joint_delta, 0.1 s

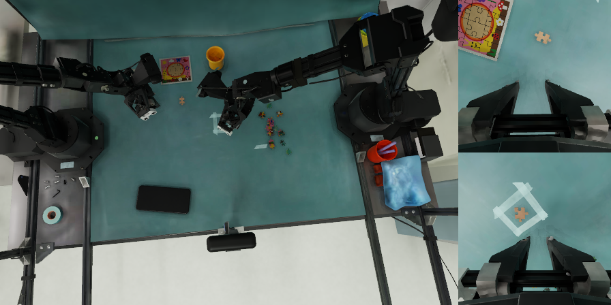R joints -2 21 14 0 54 36, 15 -53 32, 0 2 -100, 78 -63 -1, 24. L joints 21 -10 59 -5 18 5, 101 202 46, 11 -37 -92, -94 -35 3, 38. Camera -271 -8 861, 21 -1 -98, -10 -100 -1

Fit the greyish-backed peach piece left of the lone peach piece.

R528406638500455486499 L434569375533606362496
